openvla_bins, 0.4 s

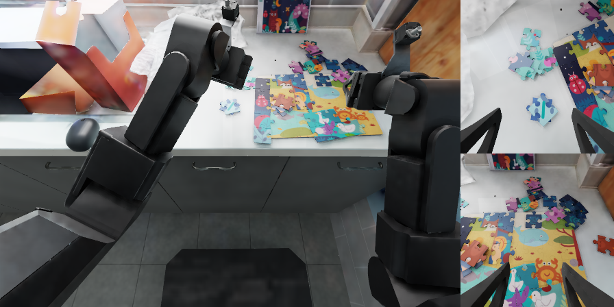R 286 -148 450, 0 -42 91, 100 0 0, 58. L -8 -186 479, 24 -7 97, 91 36 -20, 78. Base. Camera 430, 0 -50 -87

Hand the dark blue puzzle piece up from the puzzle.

128 128 128 128 128 128 147 128 128 128 128 128 128 197 145 131 128
